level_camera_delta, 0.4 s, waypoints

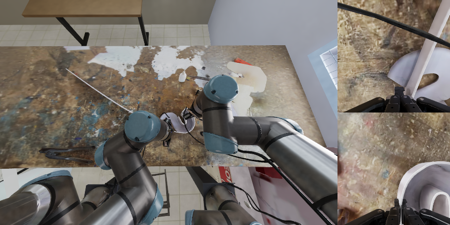R 134 522 119, 0 100 0, -90 0 -43, 5. L 13 523 19, 26 97 -2, 7 0 100, 0. Camera 565, 0 97 25, 100 0 0

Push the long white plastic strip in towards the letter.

R500500500500500500495 L501500512500509499499
